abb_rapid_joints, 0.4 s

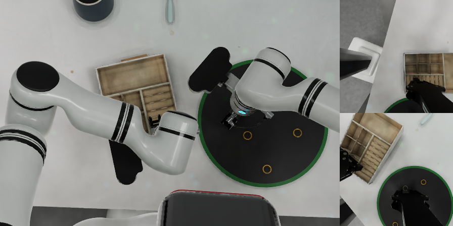R joints 59 111 40 60 58 -71 -174, 296 -72 15, -1 0 -100, 80 -60 0, 24. L joints -64 -109 -23 -94 -48 83 -29, 227 89 42, 13 5 -99, 94 32 14, 1. Camera 76 50 1067, 20 2 -98, 10 -99 0
T_ROB_R: MoveAbsJ [58.7,110.9,40.5,59.8,57.7,-70.6,-174.3], vmax, fine, tool0;
T_ROB_R: g_MoveTo 24.0;
T_ROB_L: MoveAbsJ [-64.2,-108.6,-23.0,-94.3,-47.9,82.6,-28.9], vmax, fine, tool0;
T_ROB_L: g_MoveTo 1.2;

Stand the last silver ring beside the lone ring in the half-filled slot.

T_ROB_R: MoveAbsJ [59.8,110.7,38.8,59.1,59.0,-69.8,-173.3], vmax, fine, tool0;
T_ROB_R: g_MoveTo 18.6;
T_ROB_L: MoveAbsJ [-64.0,-108.8,-22.7,-93.7,-47.6,82.1,-28.7], vmax, fine, tool0;
T_ROB_L: g_MoveTo 0.0;
